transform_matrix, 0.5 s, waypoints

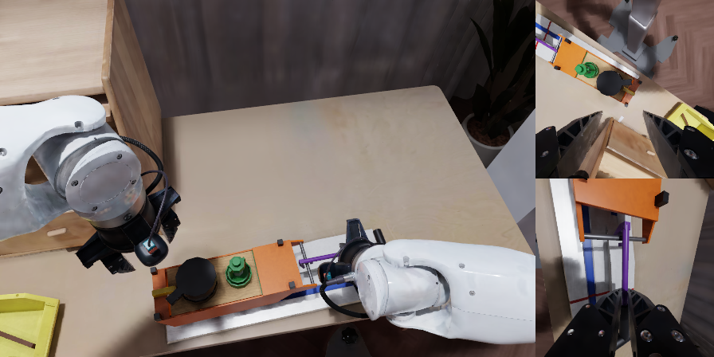R 362 -207 95, 49 2 -87, 87 6 50, 8. L 349 137 252, 0 0 -100, -57 82 0, 59. Camera 88 -12 817, 54 -8 -84, -14 -99 0
right matrix: -0.062 0.867 0.495 0.362 0.998 0.058 0.025 -0.207 -0.007 0.495 -0.869 0.095; gripper: 0.008
left matrix: -0.822 -0.570 0.002 0.349 -0.570 0.822 -0.003 0.137 0.000 -0.004 -1.000 0.252; gripper: 0.059

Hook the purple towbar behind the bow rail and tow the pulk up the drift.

right matrix: -0.060 0.867 0.495 0.362 0.998 0.057 0.022 -0.212 -0.009 0.496 -0.868 0.089; gripper: 0.000
left matrix: -0.822 -0.570 0.002 0.349 -0.570 0.822 -0.003 0.138 0.000 -0.004 -1.000 0.252; gripper: 0.060
